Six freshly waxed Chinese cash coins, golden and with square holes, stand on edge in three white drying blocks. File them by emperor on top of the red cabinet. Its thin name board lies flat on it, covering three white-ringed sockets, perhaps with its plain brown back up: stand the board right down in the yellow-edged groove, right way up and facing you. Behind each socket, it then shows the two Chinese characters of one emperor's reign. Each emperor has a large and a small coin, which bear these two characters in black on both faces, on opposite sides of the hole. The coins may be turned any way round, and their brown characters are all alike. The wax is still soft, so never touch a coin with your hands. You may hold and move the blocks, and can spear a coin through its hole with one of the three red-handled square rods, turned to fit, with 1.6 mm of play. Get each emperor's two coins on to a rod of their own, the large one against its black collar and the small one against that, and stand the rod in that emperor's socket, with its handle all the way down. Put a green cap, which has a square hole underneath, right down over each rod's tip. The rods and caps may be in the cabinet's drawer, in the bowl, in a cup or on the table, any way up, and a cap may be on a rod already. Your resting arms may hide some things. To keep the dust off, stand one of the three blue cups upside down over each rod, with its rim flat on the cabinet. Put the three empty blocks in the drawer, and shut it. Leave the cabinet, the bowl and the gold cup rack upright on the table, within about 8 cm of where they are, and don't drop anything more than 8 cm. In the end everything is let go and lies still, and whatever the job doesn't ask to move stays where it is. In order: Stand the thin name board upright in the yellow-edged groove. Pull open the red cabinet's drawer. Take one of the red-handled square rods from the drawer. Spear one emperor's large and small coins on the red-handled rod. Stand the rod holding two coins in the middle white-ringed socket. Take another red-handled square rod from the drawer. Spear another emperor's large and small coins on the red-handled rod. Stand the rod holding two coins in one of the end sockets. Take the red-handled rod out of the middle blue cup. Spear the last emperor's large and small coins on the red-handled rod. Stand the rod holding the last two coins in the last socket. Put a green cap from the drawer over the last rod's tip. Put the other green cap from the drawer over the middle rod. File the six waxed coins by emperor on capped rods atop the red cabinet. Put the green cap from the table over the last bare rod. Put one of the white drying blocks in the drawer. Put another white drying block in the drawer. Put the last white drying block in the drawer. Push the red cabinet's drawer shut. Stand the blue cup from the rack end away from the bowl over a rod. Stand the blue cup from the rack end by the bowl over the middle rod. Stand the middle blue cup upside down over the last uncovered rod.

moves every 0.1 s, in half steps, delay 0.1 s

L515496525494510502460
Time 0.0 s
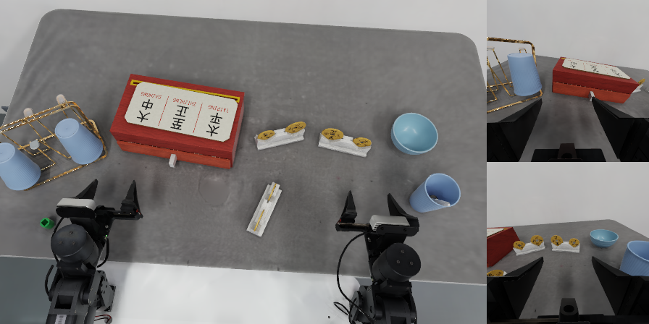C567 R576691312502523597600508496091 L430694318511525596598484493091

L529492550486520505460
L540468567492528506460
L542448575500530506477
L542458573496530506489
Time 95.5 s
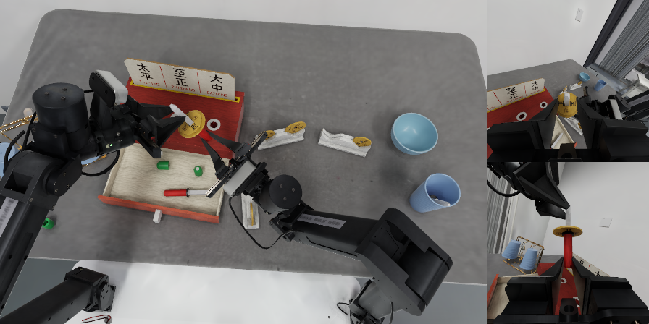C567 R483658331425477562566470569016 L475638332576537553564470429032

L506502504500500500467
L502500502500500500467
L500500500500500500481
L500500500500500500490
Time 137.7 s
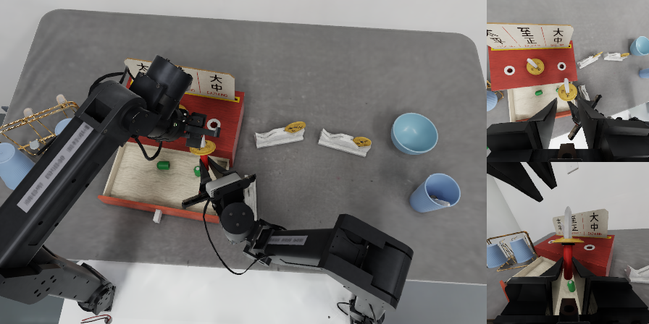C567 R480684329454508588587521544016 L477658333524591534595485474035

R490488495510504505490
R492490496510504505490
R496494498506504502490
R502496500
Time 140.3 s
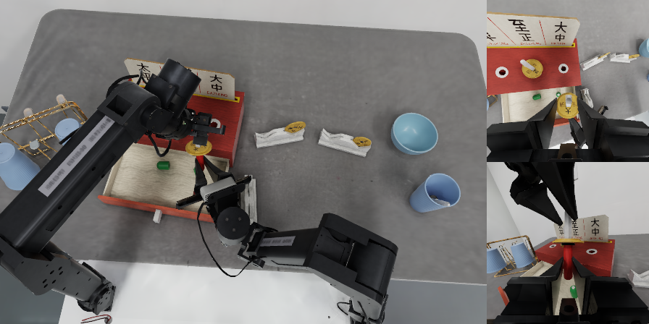C567 R479683329456503590588520542016 L478668338523592533596485477028

L502502500500502498465
L502500498500502498479
L500498500500500500491
L500496500500500500491
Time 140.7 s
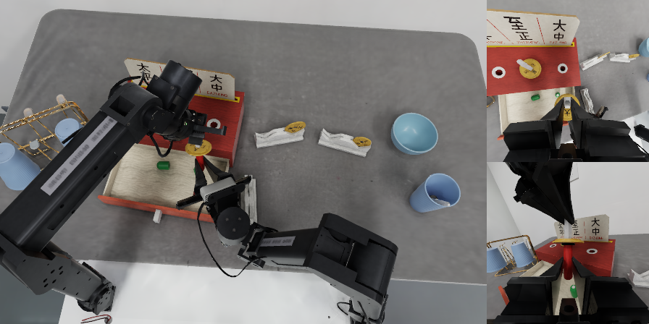C567 R478683329456503590588520543016 L479669338523592532596484476010

L498496500500500500491
hold
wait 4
R500502500500500500518
R500502500500500500518
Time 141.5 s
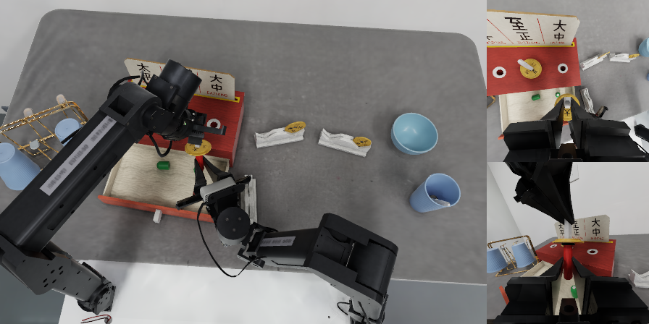C567 R478682329456502590588521543024 L478668338523592532596484476010

R500502500500500500514
R500510498 L504498500
R500510498 L504498500
R500510500
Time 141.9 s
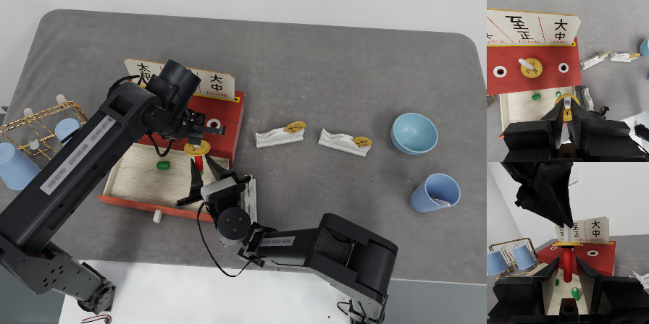C567 R478681329456501590588522543032 L478669338523592532596484477010

R500508500
R500506500
R500506500
R514504475
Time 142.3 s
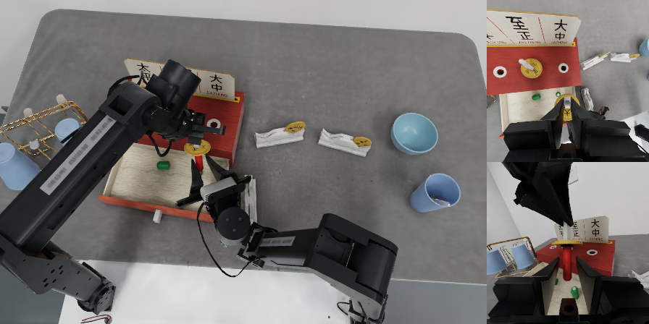C567 R479683328456503590588520543032 L478668338523592532596484477010

R525502449
R530492438 L507494522514496501491
R530488440 L513486543530494502491
R520490465 L517482557538490504491
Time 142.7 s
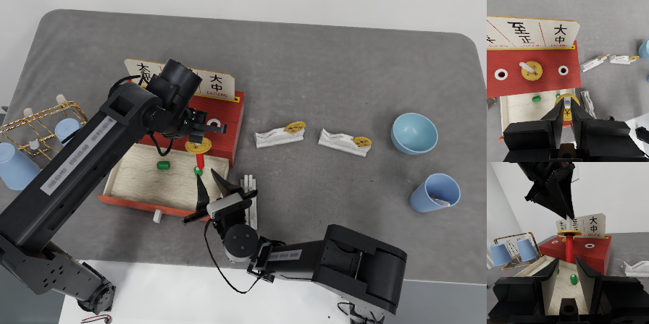C567 R483683318455503589588520544032 L480668341522589540596487476010

R509490489 L513478557540488504491
R504492500 L512478559542488505491
R502492500 L511480557540490504491
R500492500 L508482539528492504491
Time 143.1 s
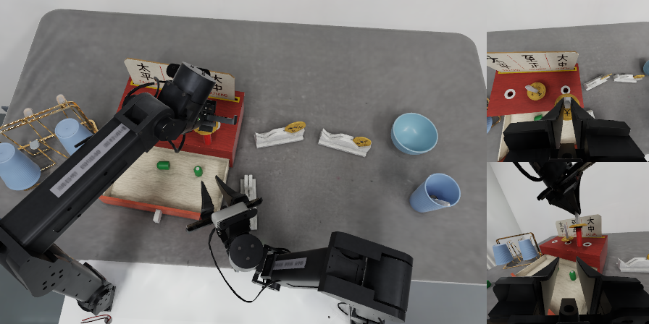C567 R485683316456503590588520543032 L483665351517578561598495480010

R500494500 L506486534524492503491
R500496500 L506492532524494503491
L504496532522494503491
L501504522516496503491
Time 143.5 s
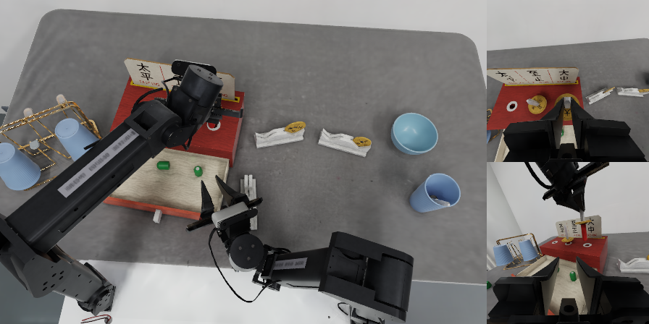C567 R485682316456502590588520543032 L485663357514569571598498483010

L499510512510498503491
L500514506
L500510506
L498510506
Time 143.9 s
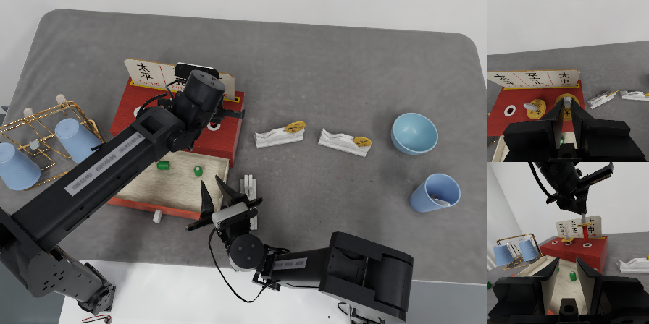C567 R485682316456502590588520543032 L485666358514567573598499483010

L498512506
L496506504
L496500504
L496500504
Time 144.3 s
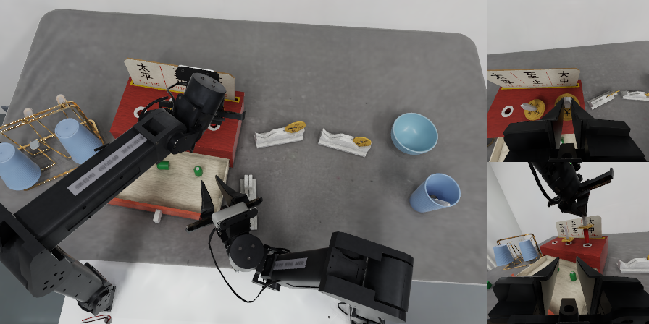C567 R485682316456502590588520543032 L485668358514567573598499483010

L496500504
L496500504
hold
hold
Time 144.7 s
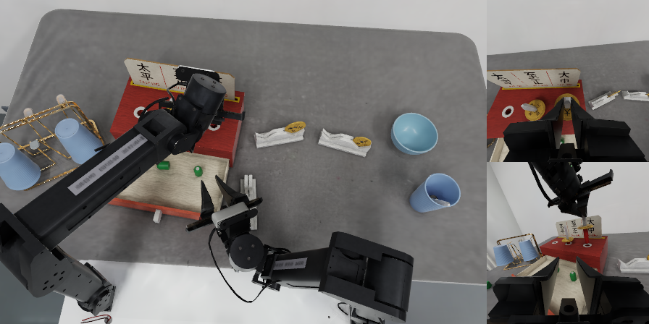C567 R484682316456502590588521543032 L485668359513566574599500483010

hold
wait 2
L502504502
L504510504496500498491
L502514504
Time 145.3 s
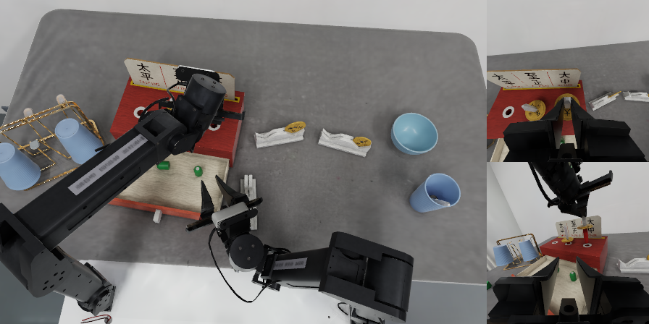C567 R485682316456502590588521542032 L485668359513566574599500483010

L504518500
L504514500
L504516500
L504516500
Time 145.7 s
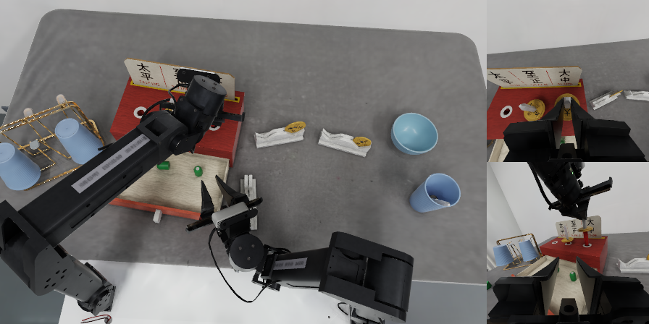C567 R485682316456502590588521542032 L485670359513567574599500483010

L504516500
L504516500
L504518500
L504518500
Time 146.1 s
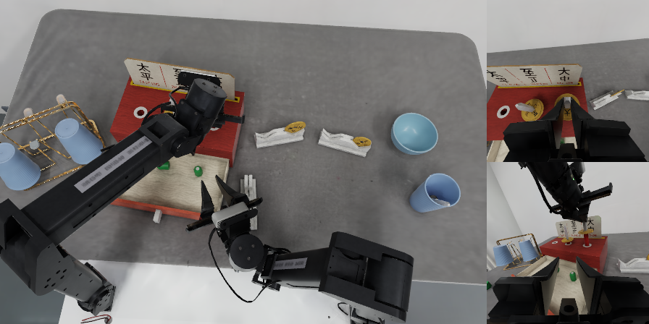C567 R485682316456502590588521542032 L485673359513567573599500483010

L504516500
L504516500
L504516500
L504516500
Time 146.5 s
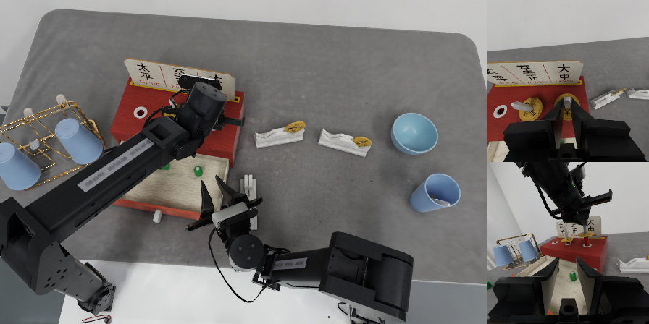C567 R485682316456502590588521542032 L485676359513567573599500483010

L504518500
L504516500
L504516500
L502518500
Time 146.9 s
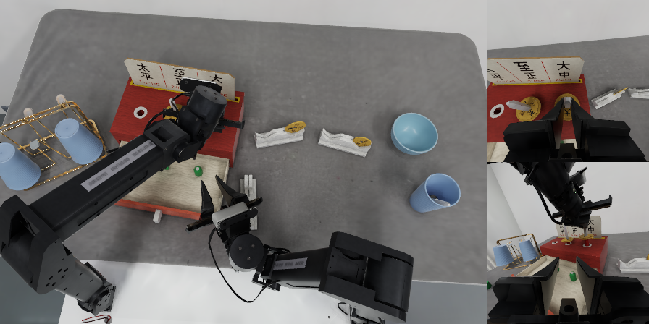C567 R485682316456502590588521542032 L485678359513567573599500483010

L504518500
L504516500
L504516500
L502516500
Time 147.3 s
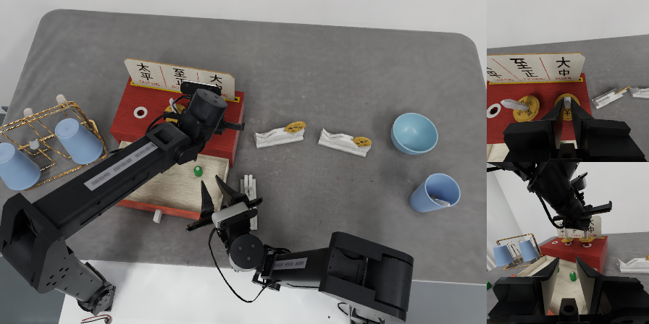C567 R485682316456502590588521542032 L485680359513567574599500483010

L502512500
L504506500
L504504500
L504504500
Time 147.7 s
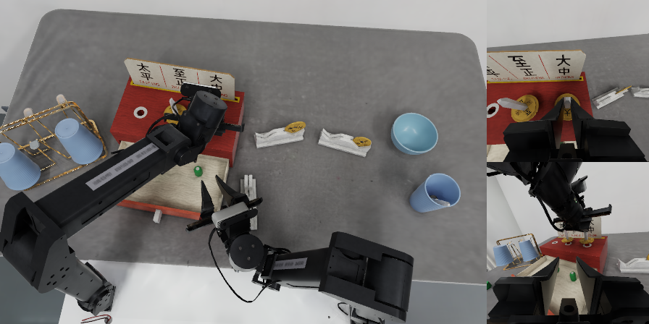C567 R485682316456502590588521542032 L485681359513566574599499483010

L504504500
L502504500
L502504500
L502504500
L502504498
L502504498
L502504498
hold
R528500496496498496500 L500502498498500500521
R555500491495498490500 L500502500498500500521
R569504490493498486500 L500502498500500502515
R567510490493496486500 L496500500
R567510490493496486500 L493486486
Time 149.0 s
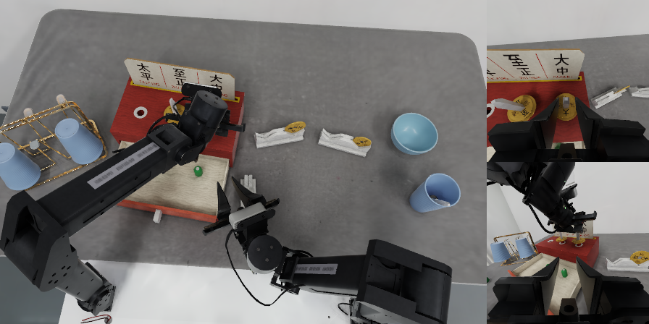C567 R497681315456507590589516542032 L486682359514567573598498483029

R567510488491496485500 L490474469
R567510488491496485500 L488464459
R567512488491496483500 L488466459
R567514488491496483500 L492484473
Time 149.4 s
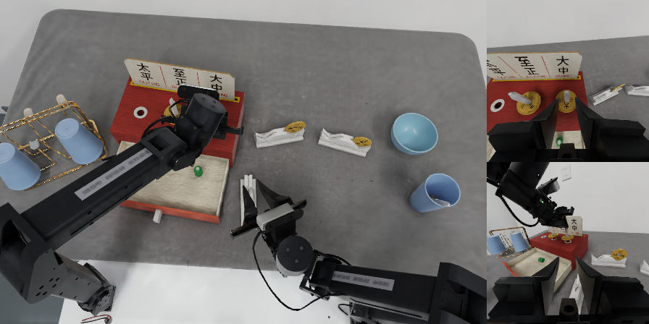C567 R512680312456514589590512543032 L484675353514566574598499483029

R569514488491494483500 L495496488
R569514486491494481500 L494502496
R567514484491494481500 L496502498
R567516484491494479500
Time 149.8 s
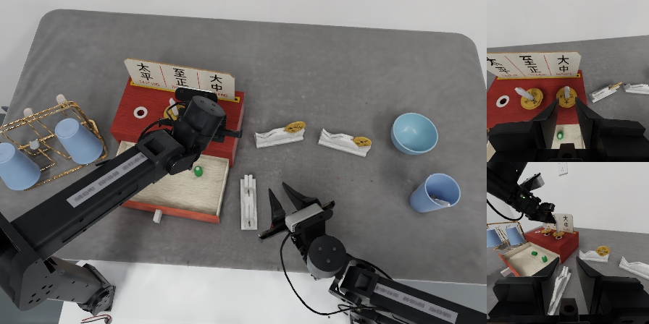C567 R526679310456520587590507544032 L484675352513567573599499483029

R567516484491494481500
R567516484489494481500
R567514484489494481500
R565510484491494483500
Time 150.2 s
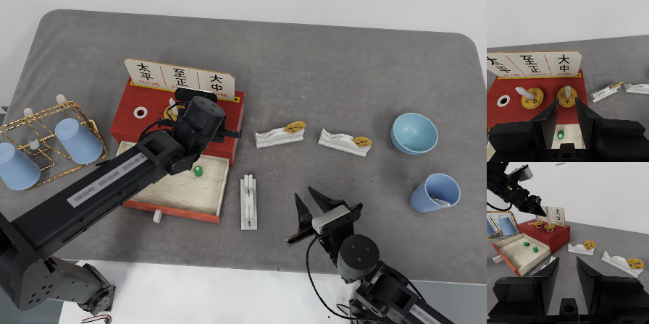C567 R539680309458528586590501544032 L484675352513567573599499483029

R563508482491492483500
R561506480491490485500
R559504480493490486500
R557504479493488486500
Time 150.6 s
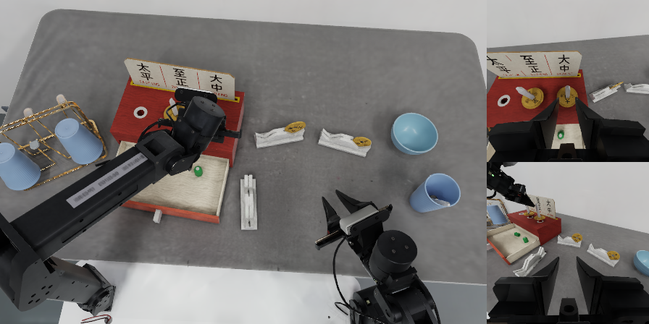C567 R556681307462537584590495543032 L484675352513567573599499483029

R555500479493486486500
R553500479495486488500
R551498481497484488500
R553498483497486488500
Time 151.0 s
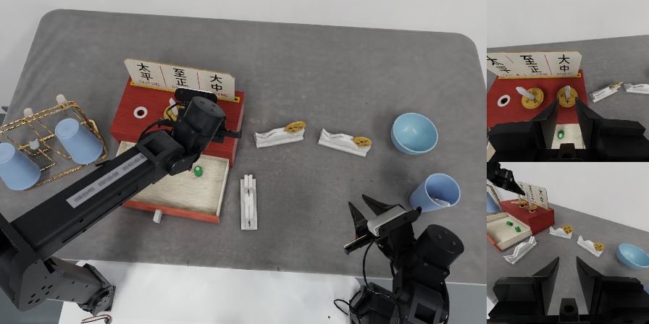C567 R569682304463545581588491546032 L484675352513567573599499483029

R555496483499486486500
R555496483499488486500
R555494483499488486500
R555494483499490488500
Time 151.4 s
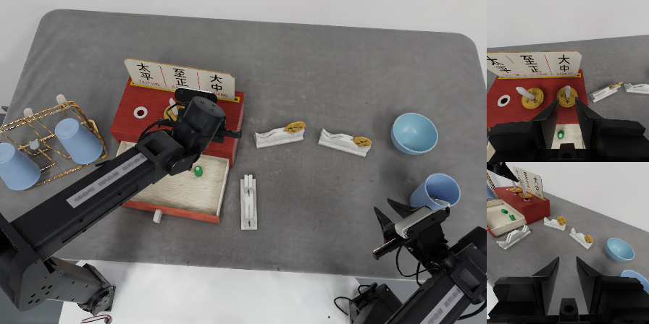C567 R581682302464551578586486549032 L484675352513567573599499483029

R557494485499490488500
R559494488499492488500
R561494486497494488500
R559496486495494490500
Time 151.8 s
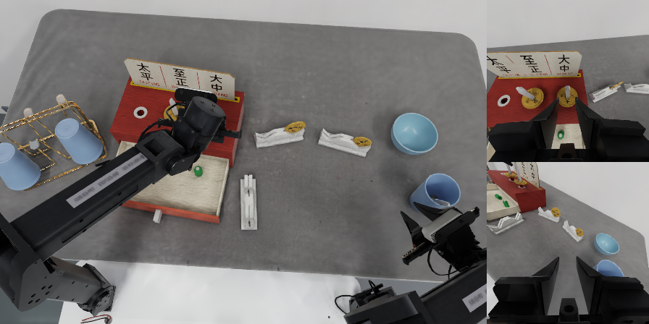C567 R595681300466556576582478553032 L484675352513567573599499483029

R559496486495496490500
R561496486494496492500
R561494488494496492500
R561496488494496492500
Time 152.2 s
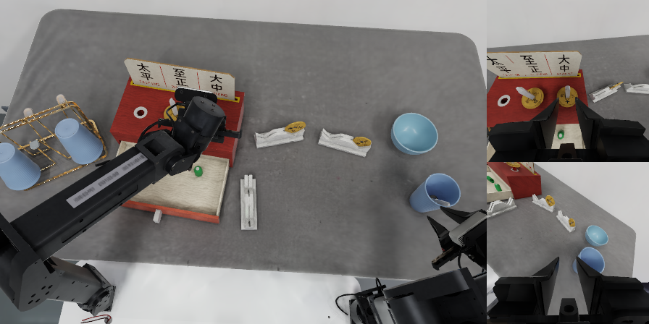C567 R609681298470562572579474556032 L484675352513567573599499483029

R557494487494498494500
R533496492
R524496493498498500500
R526498494498498500500
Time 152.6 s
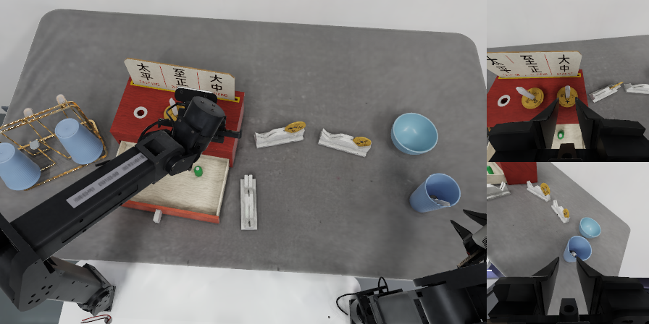C567 R619681296473566570576470558032 L484675352513567573599499483029

R528498496496500500500
R516498497
R504502504500500504500
R493508510
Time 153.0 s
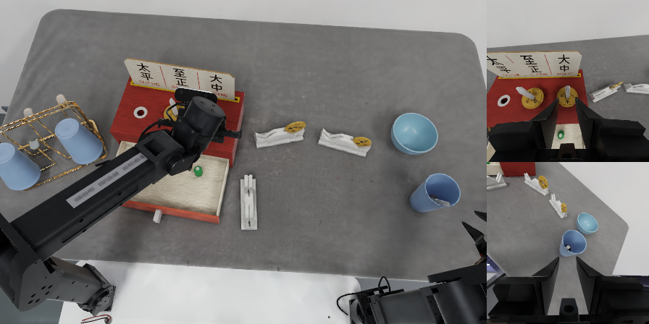C567 R624681296474568569575469559032 L484675352513567573599499483029

R491510513
R491510513
R493508512500502504500
R493506512
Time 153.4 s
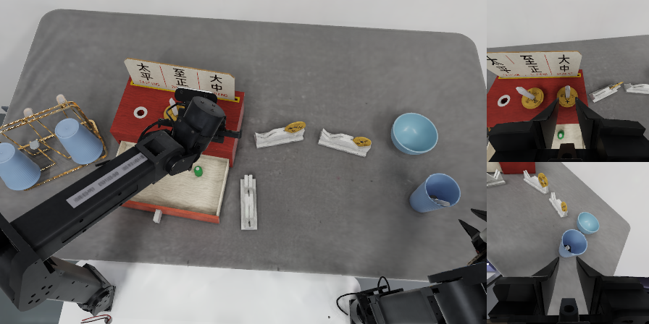C567 R624684298474568568574469559032 L484675352513567573599499483029

R493506510
R492502506500502506500
R492500504502502506500
R492498502502502506500
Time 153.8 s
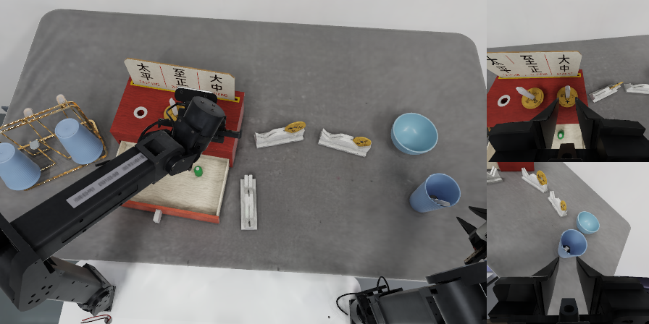C567 R624685299474568568574468559032 L484675352513567573599499483029

R492498502502502506500
R492496502502502506500
R492496502502502506500
R492496502502502506500
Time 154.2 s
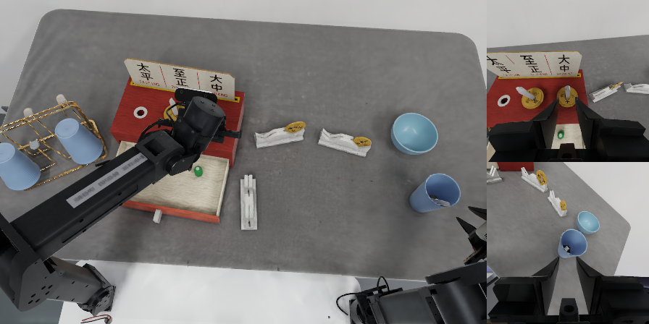C567 R624685299474568568575469559032 L484675352513567573599499483029

R494498502
hold
hold
hold
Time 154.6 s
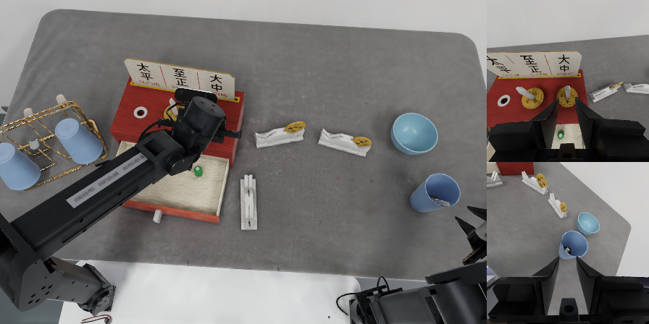C567 R623685299473567569575470558032 L484675352513567573599499483029

hold
R498500502498516506492
R496500502495530514492
R500500506495538516495
R502502506497542516500
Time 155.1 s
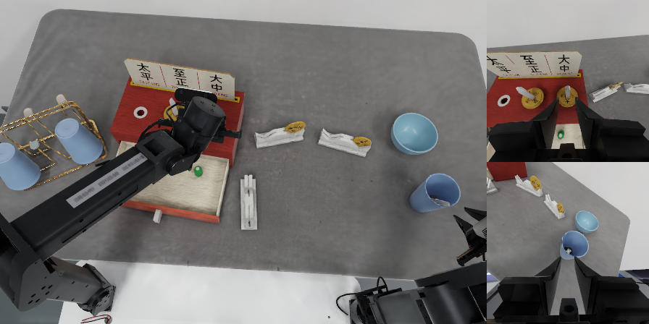C567 R621685300480567571587478544025 L484675352513567573599499483029

R502502506497542516500
R504500506497542516500
R504500506495542516500
R506502504493542516500
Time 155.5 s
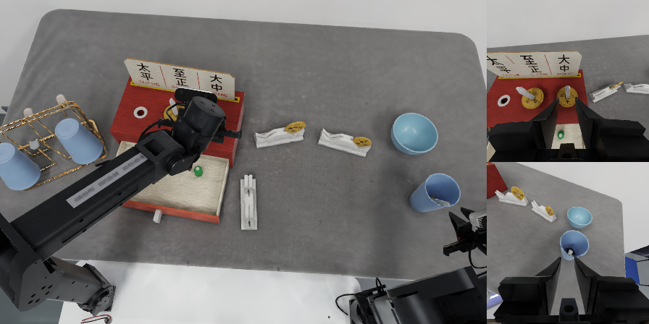C567 R619685301489567573597489524025 L484675352513567573599499483029

R506504504493544516500
R506504504493544514500
R508500502493544514500
R508500502495544514500
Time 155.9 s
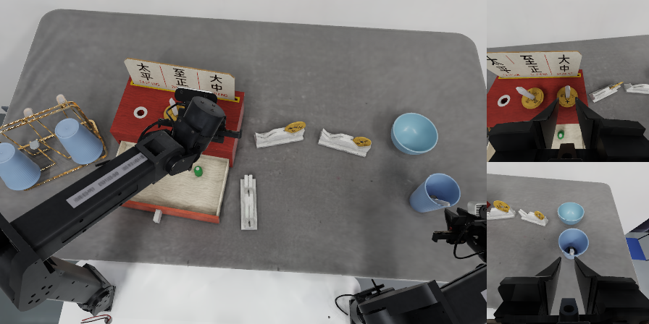C567 R618685301500570571600501498025 L484675352513567573599499483029

R510500503498530508500
R514498501498514500500
R514498501498504496500
R512498501498502494500
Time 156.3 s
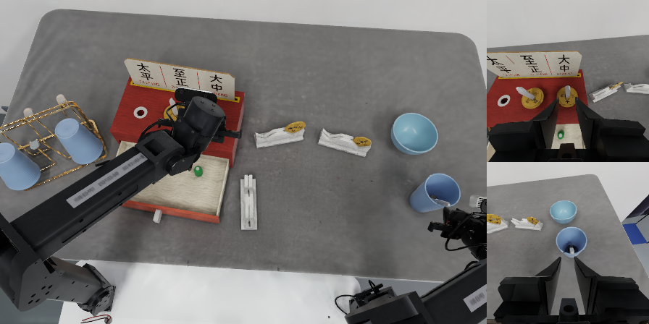C567 R617686302505571570599507486025 L484675352513567573599499483029

R512496501498502492500
R512496501500500492500
R510496501
R506498500
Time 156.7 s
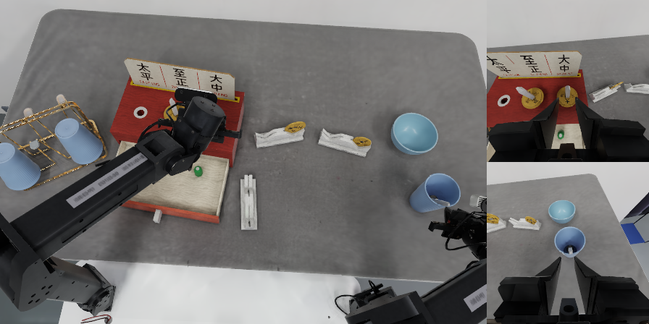C567 R619686302507571570599505485025 L484675352513567573599499483029

hold
hold
hold
hold
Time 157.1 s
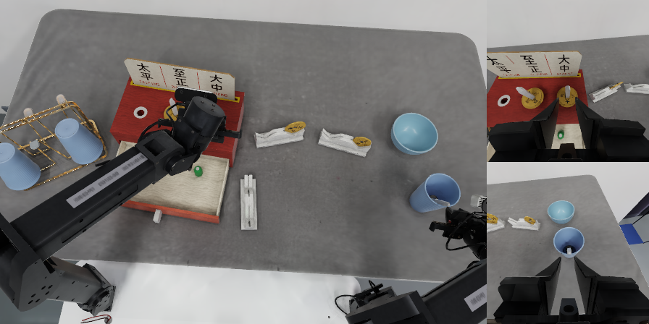C567 R619686302507571570599504486025 L484675352513567573599499483029

R505508510502494496500
R509516519502488494500
R509518521504486492500
R503510512504490496500
R499506512504494498500
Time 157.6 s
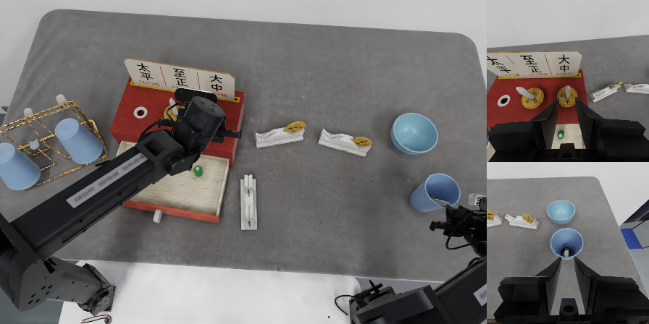C567 R621688304506570571600500492025 L484675352513567573599499483029

R495510512
R497512514
R497512514
R499512512
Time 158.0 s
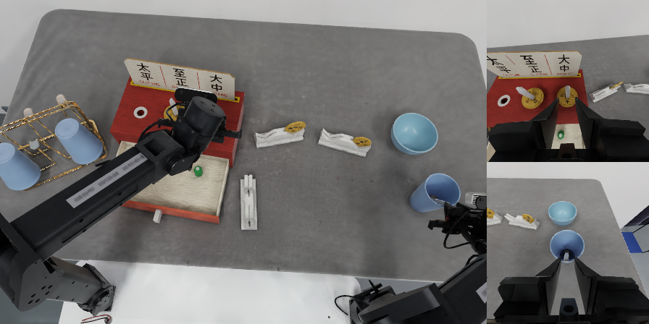C567 R621690307505569572600499494025 L484675352513567573599499483029

R499514510
R500510506498502502474
R500506502498502502474
R500504500500500502488
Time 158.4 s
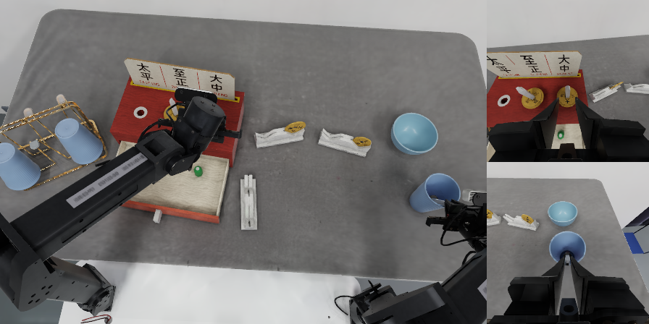C567 R621691308505569572600500494009 L484675352513567573599499483029

R500504498500500500491
R498504498500500500491
R498504498498502502491
hold
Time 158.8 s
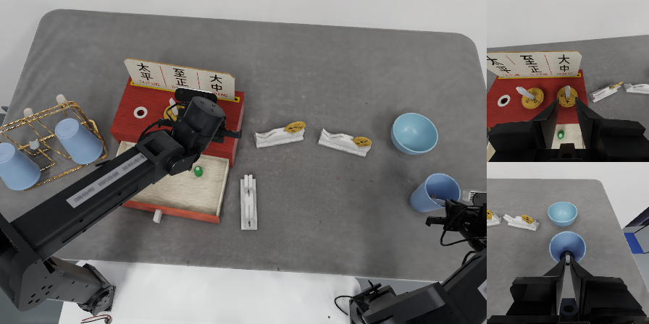C567 R621691308505569573600500494009 L484675352513567573599499483029

hold
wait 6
R500494500
R500486504
R500472504
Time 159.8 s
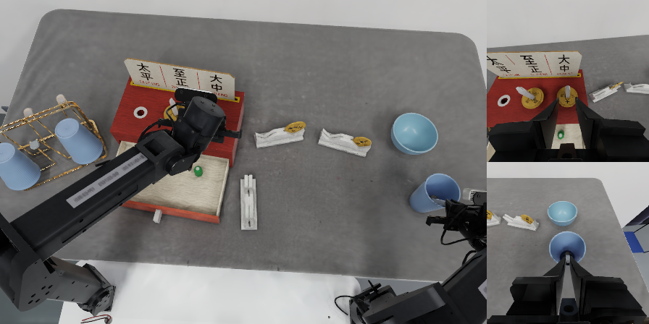C567 R621690308505571570600501492009 L484675352513567573599499483029

R500458506
R500448508506496496491
R499446510506496496491
R500464508506496498491
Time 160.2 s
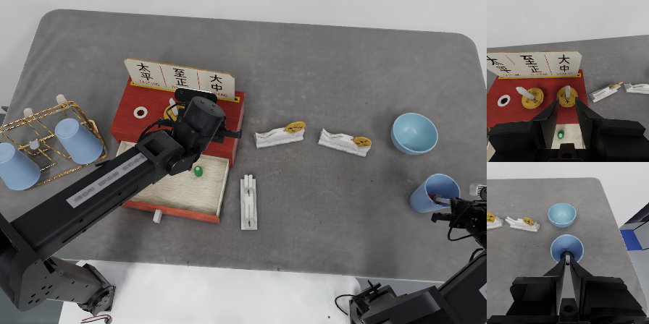C567 R621684308505571570600501492009 L484675352513567573599499483029

R500480508506496498491
R498488506506496498491
R500486508508496496491
R502486508508496496491
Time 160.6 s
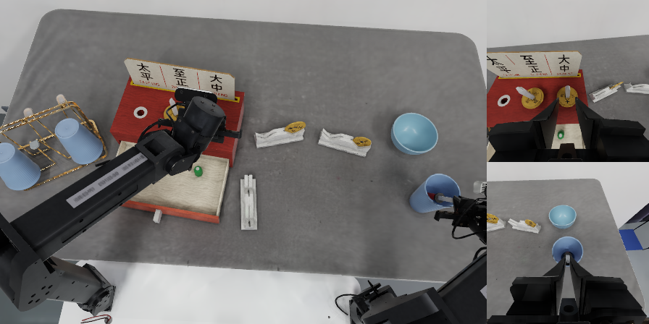C567 R621683308505572570600501492009 L484675352513567573599499483029

R502486508508496496491
R500488508506498498491
R500490506
R500494504
